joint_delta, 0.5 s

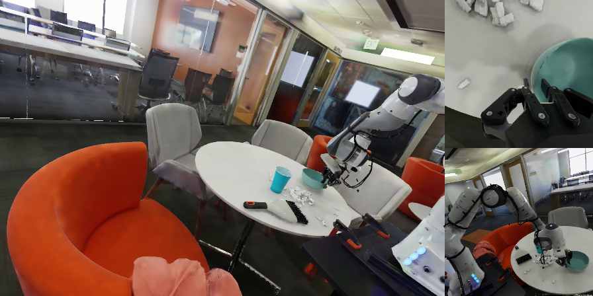R joints -28 49 -2 -111 26 172 48, 538 -337 60, 20 -5 -98, 95 -25 21, 30. Camera -75 892 558, 75 -56 -37, -48 -83 30

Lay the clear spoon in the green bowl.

R507499492502500491503499
